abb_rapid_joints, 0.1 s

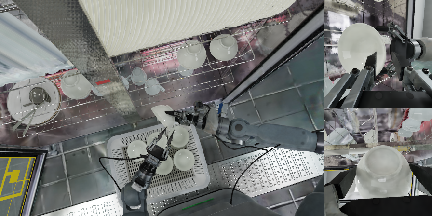R joints -18 31 -52 113 144 0 -20, 449 31 478, 50 86 0, 1 0 -100, 97. L joints 89 -71 -25 -114 -24 -19 39, 385 33 476, 64 -72 28, -75 -66 0, 29. Camera 296 95 1318, 21 -7 -98, -32 -95 0
T_ROB_R: MoveAbsJ [-18.3,31.2,-52.1,113.3,144.2,-0.4,-20.3], vmax, fine, tool0;
T_ROB_R: g_MoveTo 96.7;
T_ROB_L: MoveAbsJ [88.8,-71.3,-24.9,-113.9,-23.8,-18.7,38.7], vmax, fine, tool0;
T_ROB_L: g_MoveTo 28.8;

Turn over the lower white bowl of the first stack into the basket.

T_ROB_R: g_MoveTo 56.0;
T_ROB_L: MoveAbsJ [88.2,-70.9,-23.9,-113.9,-23.6,-18.5,37.3], vmax, fine, tool0;
T_ROB_L: g_MoveTo 25.9;
